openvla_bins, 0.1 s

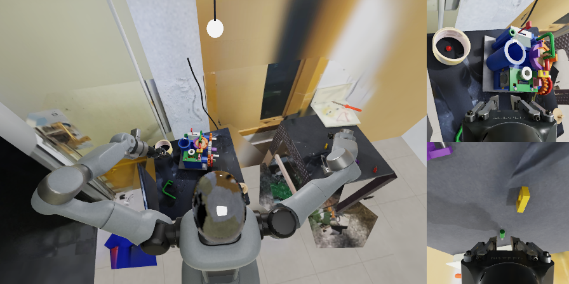R 773 -41 1467, 26 -12 96, -94 -26 23, 25. L -243 76 1208, 49 22 84, 86 -25 -44, 24. Camera 1247, -2 -54 -84

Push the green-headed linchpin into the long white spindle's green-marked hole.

129 127 135 128 128 128 61 128 128 128 128 128 128 63
